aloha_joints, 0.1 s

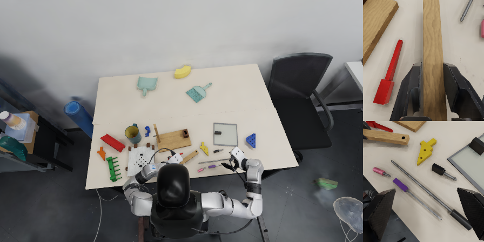R joints 3 -63 -28 -4 30 32 73, 236 -264 92, 46 61 -64, 75 -66 -9, 77. L joints -39 34 -31 -36 -59 75 14, 238 -15 33, 39 -59 -70, -84 -54 -2, 24. Camera -85 -32 1110, 48 0 -88, -3 -100 -2
[-0.682, 0.588, -0.546, -0.627, -1.028, 1.308, 0.253, 0.28, 0.053, -1.102, -0.486, -0.068, 0.519, 0.562, 1.278, 0.91]

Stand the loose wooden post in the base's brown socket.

[-0.655, 0.598, -0.472, -0.675, -1.059, 1.289, 0.265, 0.00, 0.020, -1.071, -0.499, -0.235, 0.648, 0.760, 1.204, 0.81]
